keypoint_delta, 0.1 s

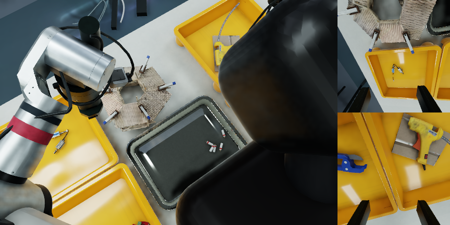R 327 730 492, 5 100 7, -29 -5 96, 63. L -211 638 266, -20 97 9, 41 17 -89, 63. Camera 891, 0 94 34, 100 0 0

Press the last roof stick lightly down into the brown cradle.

done
